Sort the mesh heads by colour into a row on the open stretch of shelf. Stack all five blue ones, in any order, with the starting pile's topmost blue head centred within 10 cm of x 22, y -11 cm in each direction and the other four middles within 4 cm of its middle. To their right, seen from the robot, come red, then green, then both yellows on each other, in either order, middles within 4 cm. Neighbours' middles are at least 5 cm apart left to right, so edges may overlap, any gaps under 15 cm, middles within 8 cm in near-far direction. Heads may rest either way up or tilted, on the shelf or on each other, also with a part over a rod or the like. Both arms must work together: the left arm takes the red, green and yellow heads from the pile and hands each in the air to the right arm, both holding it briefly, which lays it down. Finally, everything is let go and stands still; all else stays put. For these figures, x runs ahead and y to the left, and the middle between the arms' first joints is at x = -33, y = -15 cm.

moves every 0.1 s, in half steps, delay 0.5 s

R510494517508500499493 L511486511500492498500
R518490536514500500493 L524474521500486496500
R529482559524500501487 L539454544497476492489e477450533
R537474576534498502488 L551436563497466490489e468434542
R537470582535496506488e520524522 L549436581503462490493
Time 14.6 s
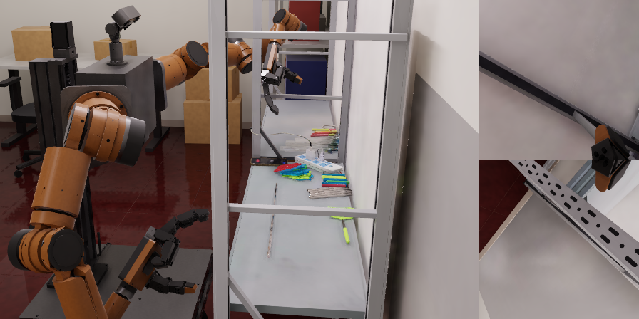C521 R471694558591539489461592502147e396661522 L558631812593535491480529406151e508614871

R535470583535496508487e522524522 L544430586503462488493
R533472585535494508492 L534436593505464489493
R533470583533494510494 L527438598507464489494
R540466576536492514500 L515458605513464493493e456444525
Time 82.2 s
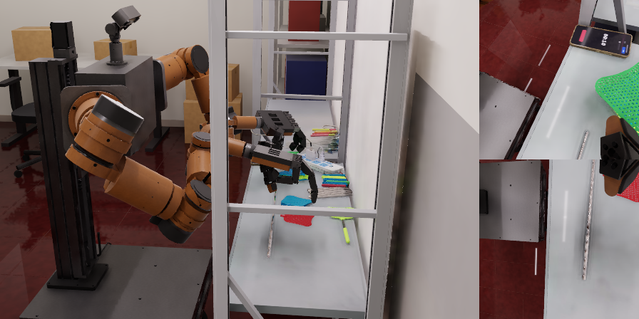C521 R535681654488597520431477569112e470662590 L545688769498600509555494584078e470679804

R514476519562496537500 L497452398488522481500
R514478519560496538500 L497452398486520481500
R516480518560496538500 L495452396486520479500
R514482519560496538500 L495454396486520479500e521470472
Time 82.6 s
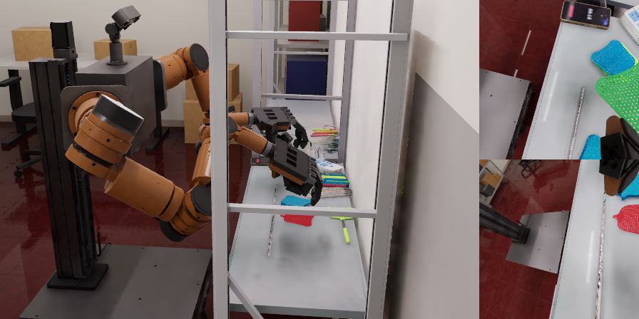C521 R538676659460570559443431544112e471663582 L544678745514599496567493574078e471675797

R514482521560498538500 L497454398488520481500e525466469
R515482523560496538500 L497448398488522479500
R514484521558496536500 L495454402488520481500
R514484521556498536500 L498456408488518481500
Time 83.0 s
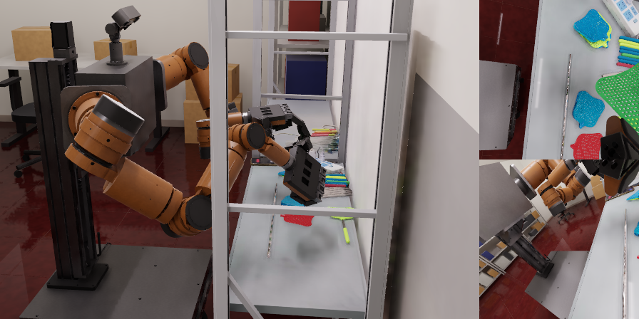C521 R541671664444521580467406501112e469666578 L543667721527595482577490563078e473670790

R510488517543498527500 L499466432493514487500
R507492511528498519500 L499478456497508490500
R503498506513498509500 L500490478497504494500
L500498496
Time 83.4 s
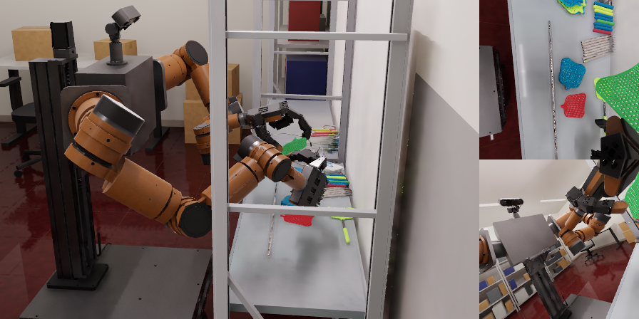C521 R544667669443466575495411456112e468669579 L543657698537587467584484551079e476664784

hold
hold
R490484517498502500500
R479470532498504498500
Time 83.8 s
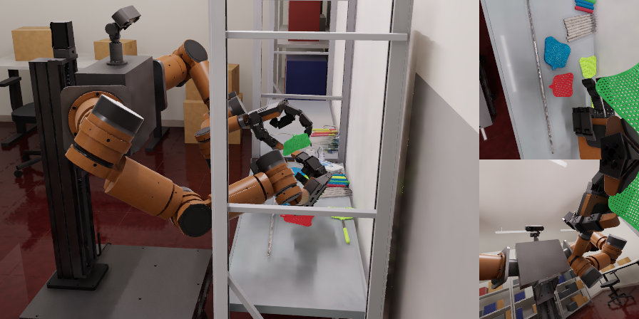C521 R545665671448442563508423436112e467669582 L542651688541582460586479546079e476660779

R468466542
R465462544498500498500
R475474531e496502496
R484488518e500498486
R493498507
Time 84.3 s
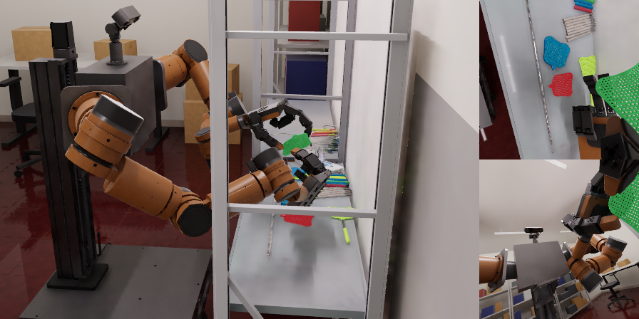C521 R543661675450443564507423437112e466670583 L542651687541582460586479546079e477660779

hold
R502500500498502498500
R502502500498504496500
R502502502498506496500
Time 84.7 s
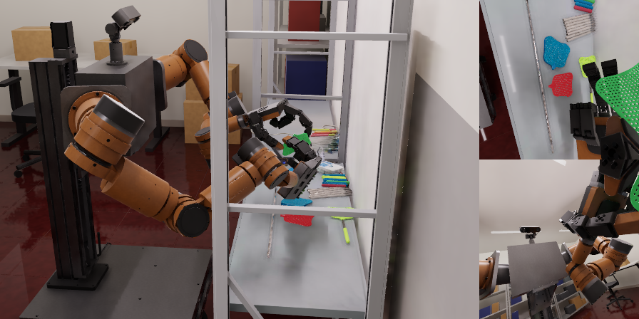C521 R538655682449443565506423437112e464671584 L542651687541582460586479546079e477660779

R502500502496506496500
R500500502496504496492e502498480
R500502502498504498492e504496477
R500504500498502498486
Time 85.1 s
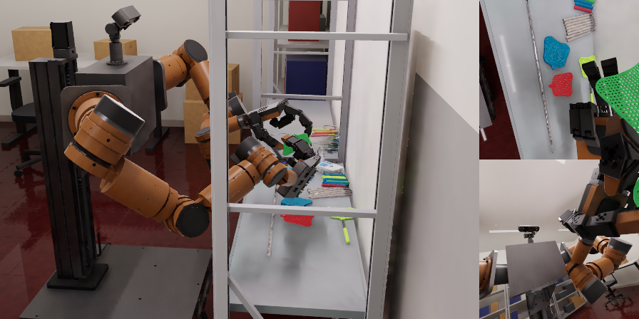C521 R538655682449445566504422438112e464671583 L542651687541582460586479546079e477660779

R500500500498500498486
hold
hold
hold
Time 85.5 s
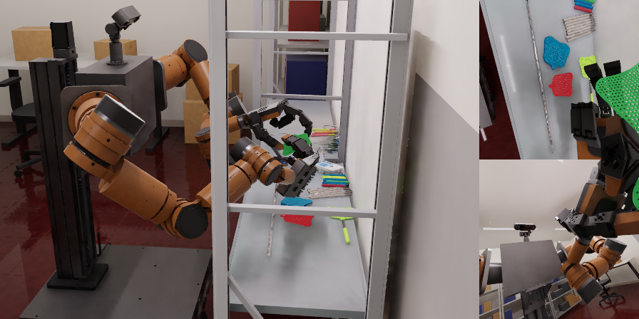C521 R538655682451447569501420439103e463672582 L542651687541582460586479546079e477660779

hold
hold
hold
hold
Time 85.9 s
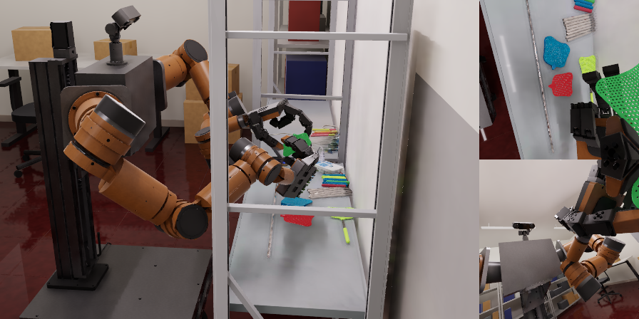C521 R538655682451448570500420440089e464672581 L542651687541582460587479546079e477660779

hold
hold
L500500500500500500527
L500500500500500500527
L500500500500500500507
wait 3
L492488505
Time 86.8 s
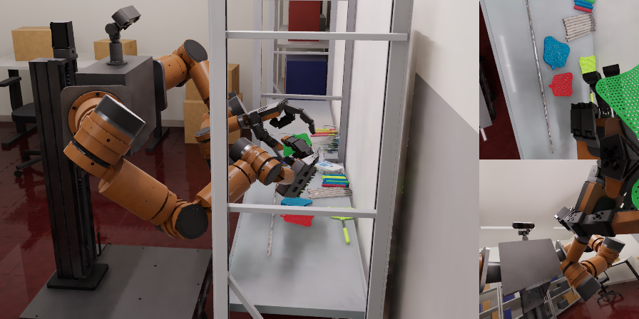C521 R538655682451448570500420440089e464672581 L542651687541582460586479546105e477660779

L487476511
L488476541501496506500
L489480568503490512500
R501508494489500493500 L505512582506482515500
R501516490477500488500e519482474 L518542593508478519500e513510523
R502528482459498478500e529472469 L522552592510478521500e517508524
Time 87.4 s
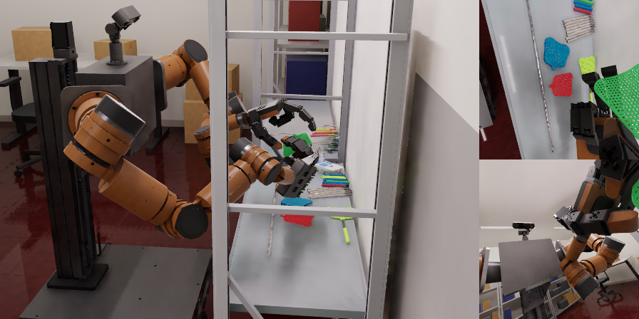C521 R538655682451448570500420440089e464672580 L541648689541582460586479546105e477661780

R501540474444498470500 L524550588510478521500
R503538474440500468500 L524556590508478521505
R503540474438498469500 L526558590508478521505
R501540474440496468500 L526562588510478521500
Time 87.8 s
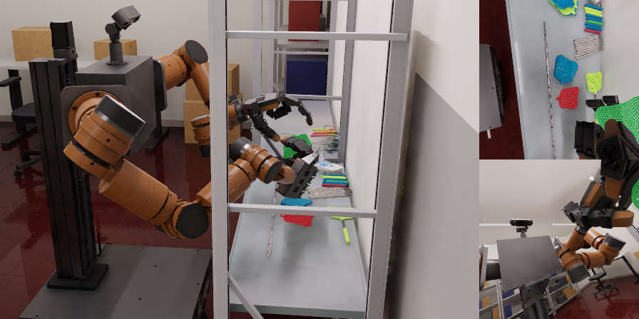C521 R538657681449456574497415447089e466669579 L542651707535589470582487556105e478664785

R501540472440498466500 L525564586510480519500e515508531
R501544470438498467500 L525568584510480519500e518508532
R501546470438496469500e508486539 L525568582510480517500
R500550466440498468500e497498545 L525572582510480517500
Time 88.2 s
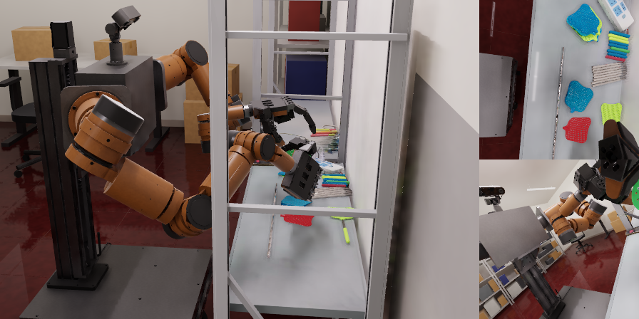C521 R539667675443507582475404491089e472662576 L547663728523596483572495569110e480666790

R498552466440498468500 L525572584510480519500
R497558458438498469500 L525568580508480519500
R499562454438498469500 L522566576508480517500
R497570454440498468500e473524531 L516548557507486511500
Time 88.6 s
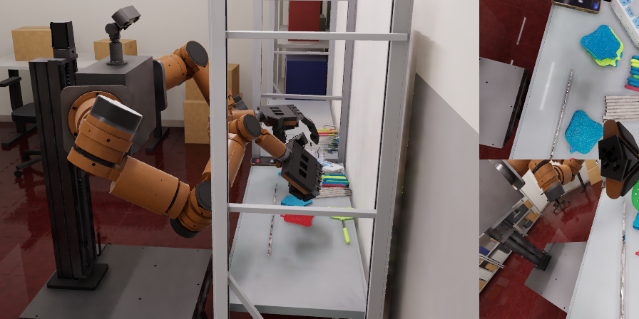C521 R539677667450559564451420535089e476656580 L553678746511599493561499579110e482669796

R497574454440498468500e465532532 L512532537505492508500
R496580466453498477500 L506516517502496504500
R497580476466498484500 L500502504
R496560486481500492500
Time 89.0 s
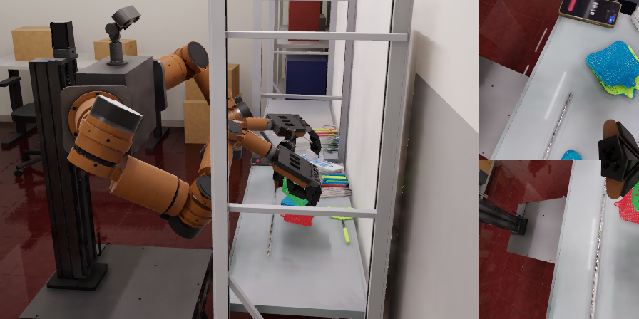C521 R539690658469591526435460564089e474657587 L558694764497600501548501588110e483671801

R498540496
R500518500
hold
R500500500500500500524
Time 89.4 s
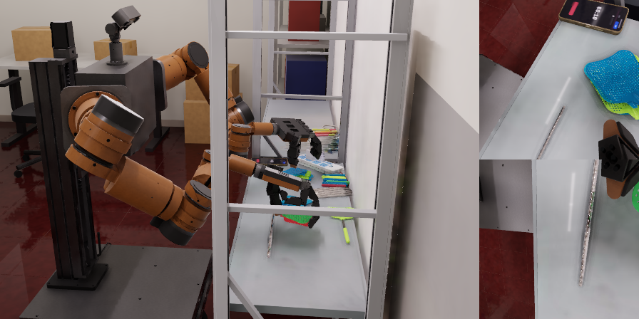C521 R539708649488599490430499571090e469662592 L560698769494600503545500590110e483671803

R500500500500500500524
R500500500500500500506
hold
hold
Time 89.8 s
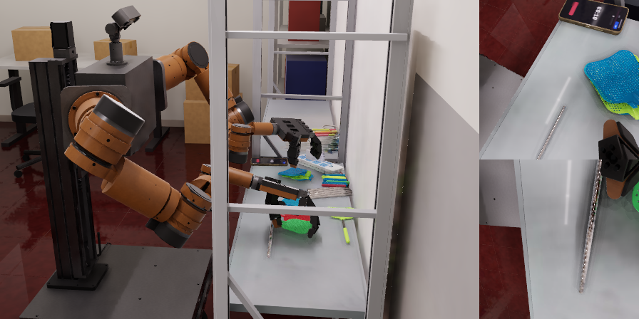C521 R539712649489599488430500571090e467664594 L560698769494600503545500590110e483671803

hold
hold
hold
hold
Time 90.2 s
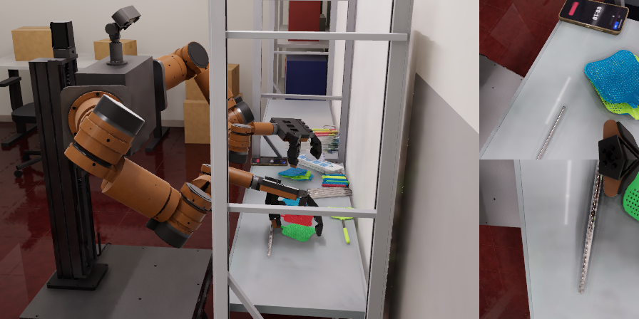C521 R539712649489599488430500571112e467664594 L560698769494600503545500590110e483671803

hold
R500482500 L491510513498494502500
R500464500 L485520526496488504500
R496434502506500497500 L474534541495480509500
R490410505507500493500 L466544554495474511500
R485410510511500489500 L477544533497484506500
R479414512517502486500 L491544511
R483440508513502489500e494506503 L496532504
R489464507507500493500e492508503 L498518500
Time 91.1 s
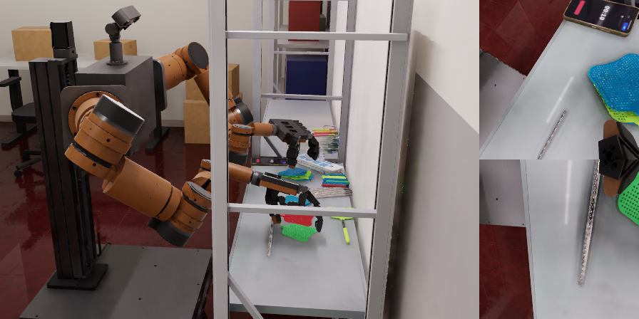C521 R538703649489599489430500571112e469662593 L556702775490599500536504593110e482673803

R494484505 L498508498
R500496502
L502500500504504498500
L504500498507506493500
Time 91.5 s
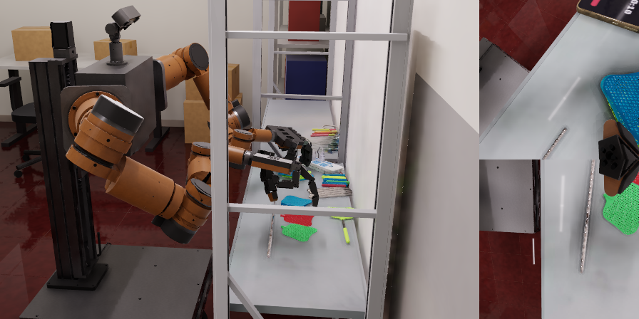C521 R535685651499600498430500572112e471660593 L553711779487599497529506596110e479675804

L502500500506504495489
L500502500504504498489
L502500500502502498484
L500500500500500500485
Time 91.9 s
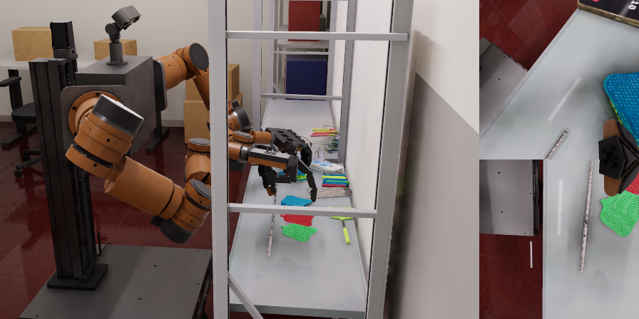C521 R534684651500600500430500572112e470661593 L553712779488599499530505595110e478675805

hold
hold
hold
hold
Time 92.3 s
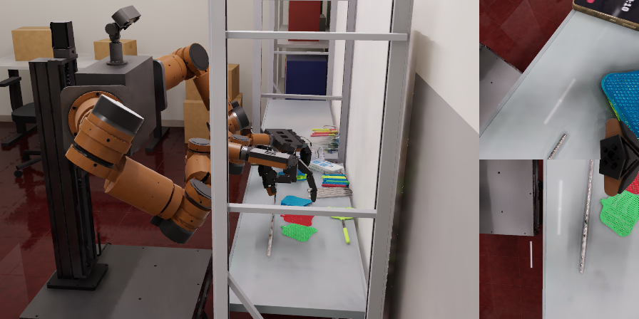C521 R534684651500600500431500572112e470661593 L553712779491600502533501595087e478676805

hold
hold
hold
hold
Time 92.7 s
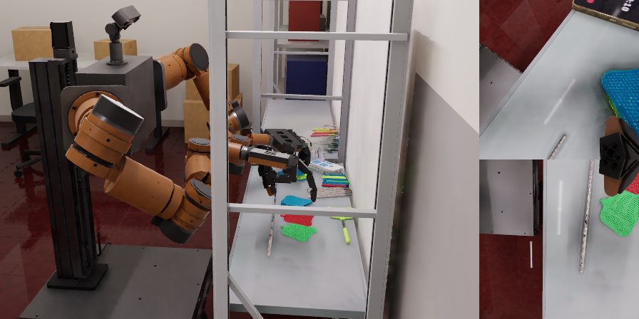C521 R534684651500600500431500572112e470661593 L553712779491600502533501595084e478675805

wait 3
L500490500
L500480500
L502472496
L501466492
L499480494
L500496498
hold
hold
L498496484502504502500
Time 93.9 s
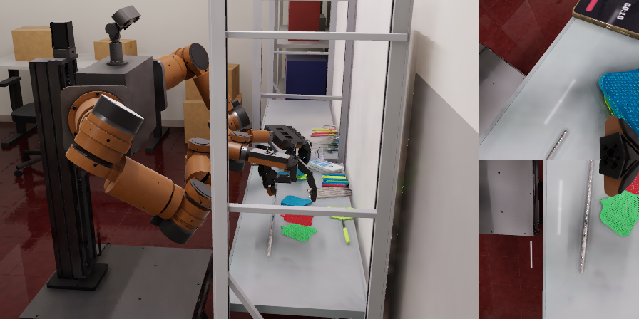C521 R534684651500600500431500572112e470661593 L553706778491600502533501595084e479675805

L497492470504510502500
L494490446504520500500
L492490428506526501500
L492494422506530501500
L491496418506534501500
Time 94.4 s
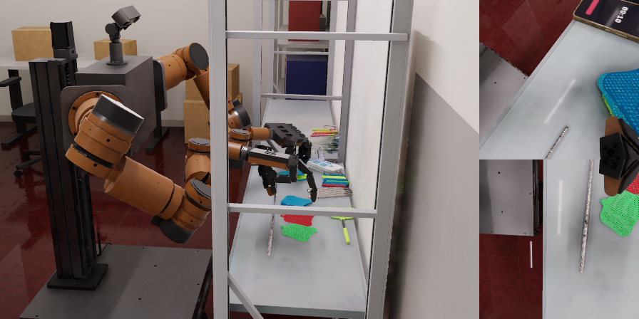C521 R534684651500600500431500572112e470661593 L553705776490599503534501594084e479674803

L489498419508534501500
L489500419506534501500
L489500419506534501500
L489500419508534501500
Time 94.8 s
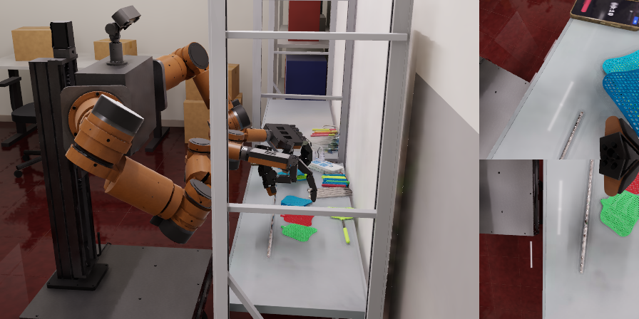C521 R534684651500600500431500572112e470661593 L551704762491599509551497586084e479673800

L491500418508534501500
L491498418506534501500
L489502419506532501500
L491508418506532501500e514480482
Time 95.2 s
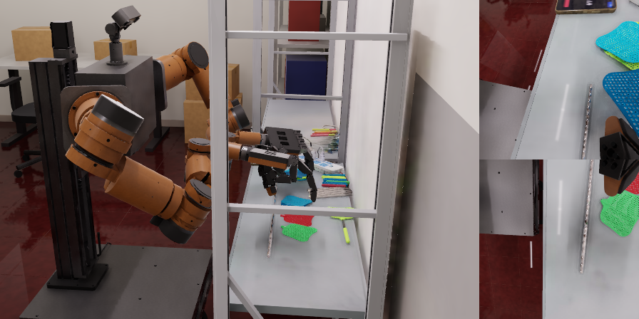C521 R534684651500600500431500572112e470661593 L549704744493598517572493569084e478671797

L492520428506524501500e510480479
L493528438504516500500
L494526460502508500500
L498522480
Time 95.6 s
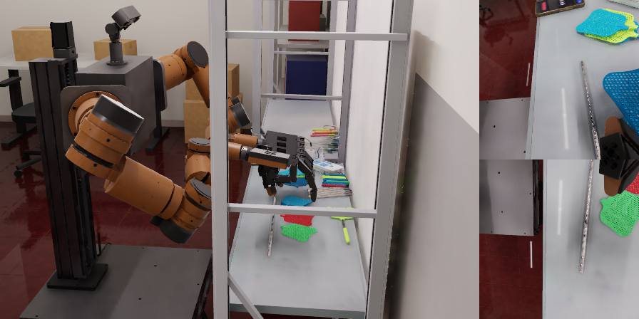C521 R534684651500600500430500572112e470661593 L546705723498597525590491544084e479668793

L499512490
hold
L496500500500502500525
L494500501500502500525
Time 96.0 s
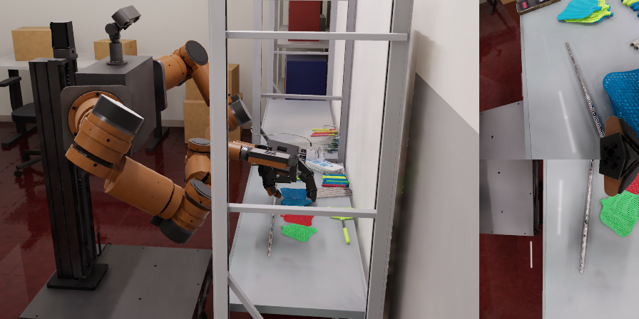C521 R534684651500600500430500572112e470661593 L545710712500596527593490534084e479666789

L498502500500500500506
hold
hold
hold
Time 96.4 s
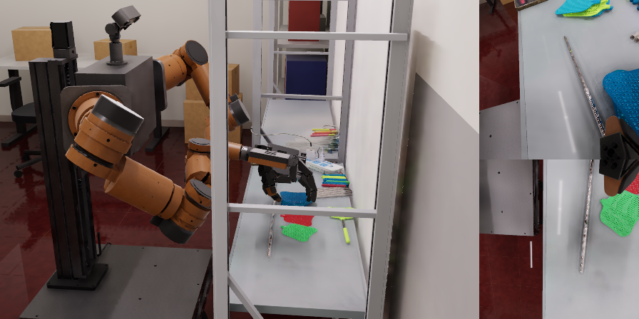C521 R534684651500600500430500572112e470661593 L545711711501596527594490533102e478665787

hold
L500478500
L500458500
L507446527498486500500
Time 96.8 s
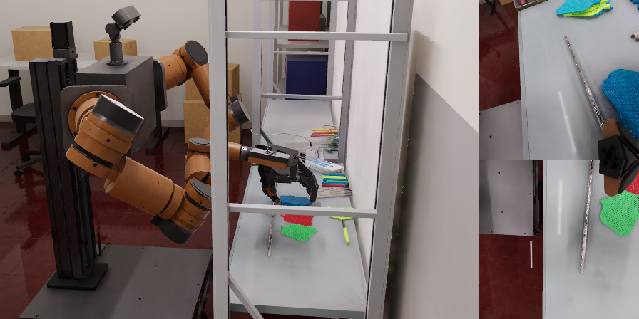C521 R534684651500600500430500572112e470661593 L544711711501596527594490533108e479665788

L512438555496474500500
L518460570494466501506
L521484584492460499506
L522492590494460499505
L522496590496460500500e517494506
L522498590494458501500e519492506
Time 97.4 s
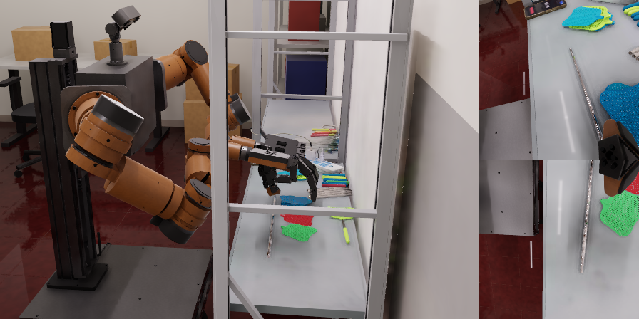C521 R534684651500600500430500572112e470661593 L546700717498596526590490543108e480665788

L524496590494460501500
L522500590494460501500
L522502592494458501500
L522502588496460500500
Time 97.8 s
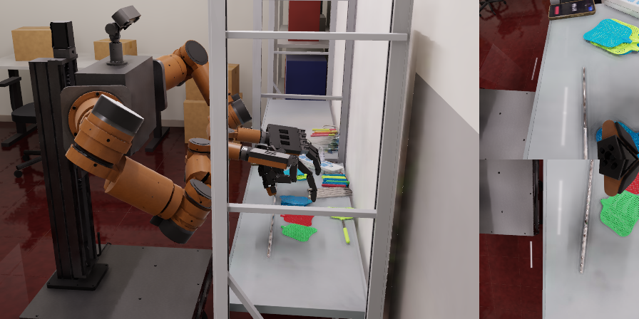C521 R534684651500600500430500572112e470661593 L550697737490598519572493570118e481664788

L521502582496462500500
L515502561496472500500
L508500539496482500500
L504500518498492500500
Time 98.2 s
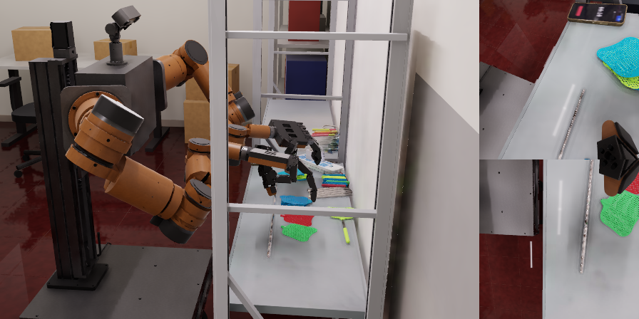C521 R534684651500600500430500572112e470661593 L555697758485598511545497589118e484663790

L502500504
hold
hold
hold
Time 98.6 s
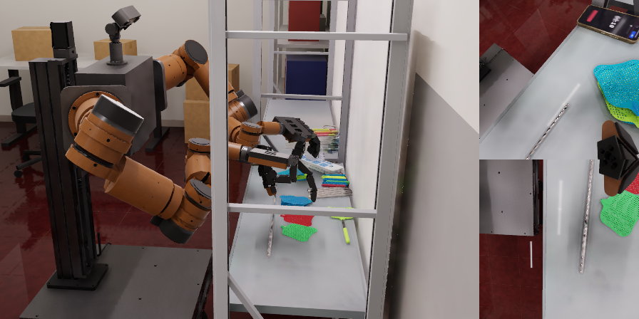C521 R534684651500600500430500572112e470661593 L559698772483598504525500597118e487662791

L487510513503496506500
L477518527505492513500
L461530545509488523500
L448542558509482531500
L460548543506486521500
L472550523503494512500
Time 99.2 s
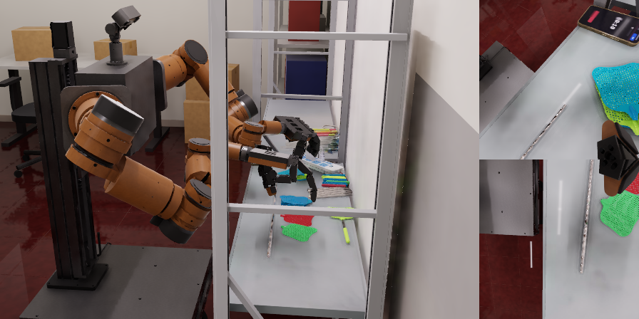C521 R534684651500600500430500572112e470661593 L557699774480598505522500598118e487662792

L483538512503498506500
L494524503
L496512500
hold
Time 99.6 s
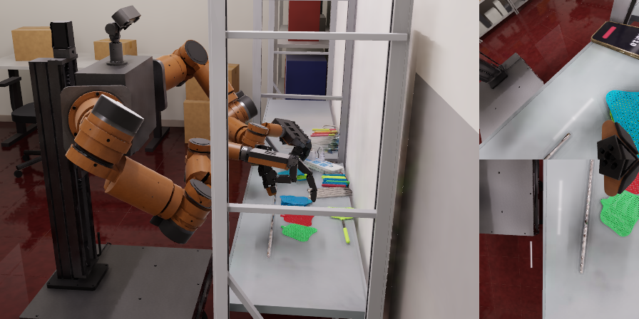C521 R534684651500600500430500572112e470661593 L549707783463593507513497599118e487663792

L500500502497502494500
L502502502497504488500
L500504502501504492495
L500502502502504498495
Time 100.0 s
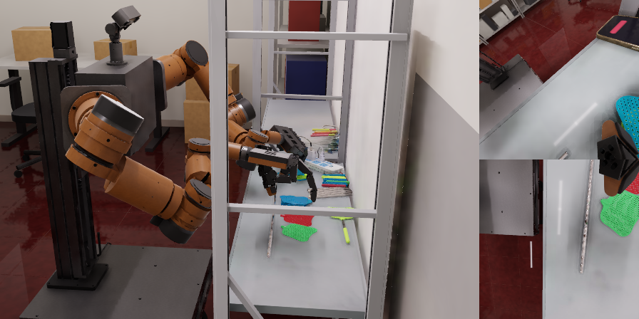C521 R534684651500600500430500572112e470661593 L546713785461592508512497599118e485666793

L500500500500502500482
L500500500500500500483
hold
hold
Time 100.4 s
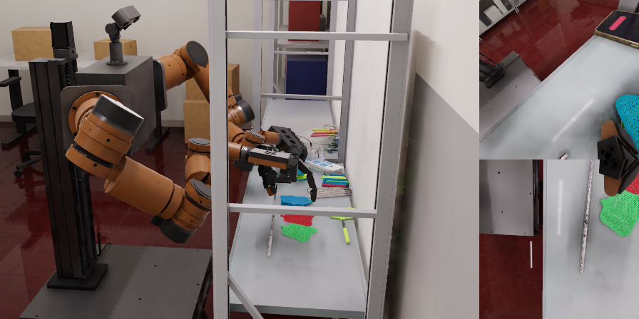C521 R534684651500600500430500572112e470661593 L547713785467594508515497599113e484668795

hold
hold
hold
hold
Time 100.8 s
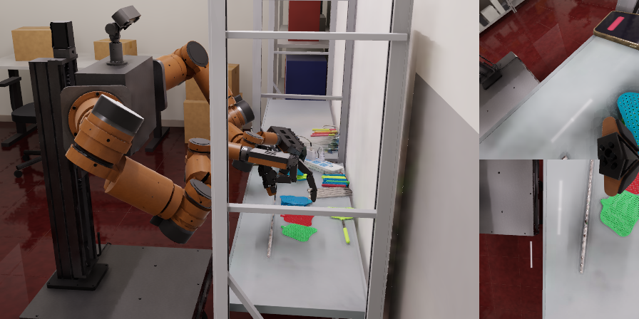C521 R534684651500600500430500572112e470661593 L547713785467594508515496599096e484668796

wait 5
L500490500
L498480498
L499472494
L501468488
L501482492
L500496498
hold
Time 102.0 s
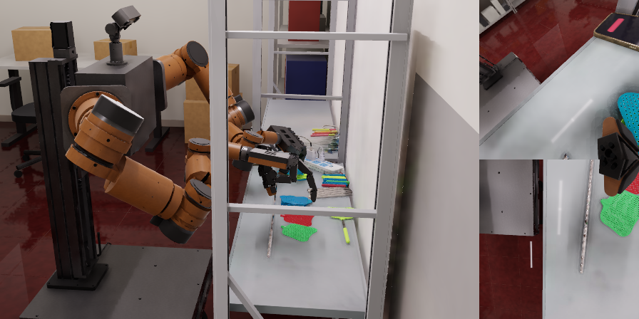C521 R534684651500600500430500572112e470661593 L546711785466594508515497599096e484667795

hold
hold
L500486486502506502500
L503474470502512502500
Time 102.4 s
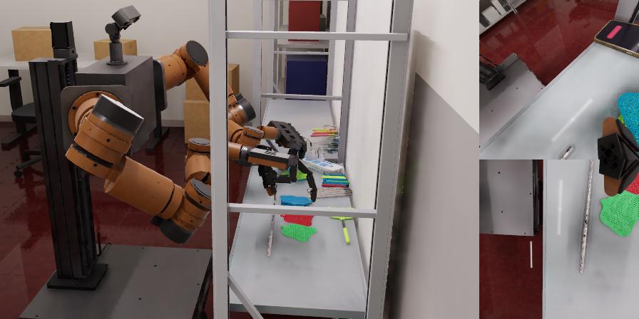C521 R534684651500600500430500572112e470661593 L546707783467594508515497599096e485666794

L506472443502528500500
L505472421502542500500
L503482415502548500500
L505492413504552500500
L505498413504552500500
L503500413504552502500
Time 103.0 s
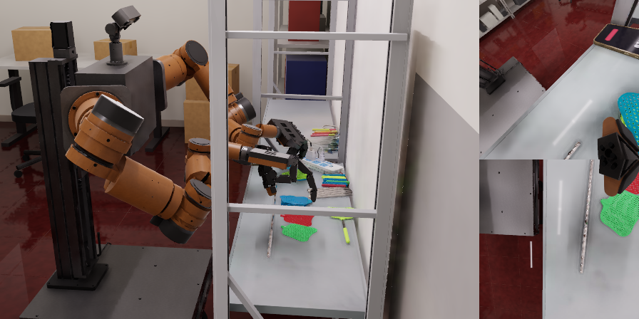C521 R534684651500600500430500572112e470661593 L547703776467593514527495596096e485665793

L503502415504552502500
L505502415504552500500
L505502415504550500500
L505504415504550500500
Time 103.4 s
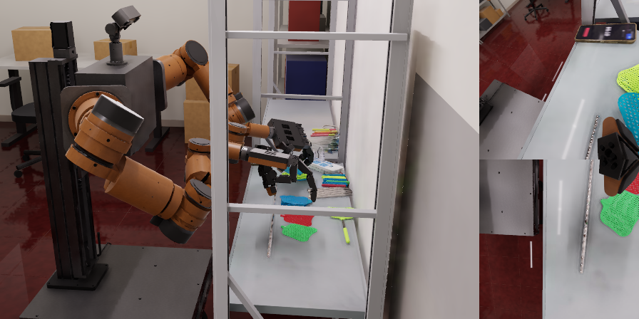C521 R534684651500600500430500572112e470661593 L548700756476593528563493578096e484665793

L505518421504542500500
L506530427502532502500
L503530451502516502500
L502526478
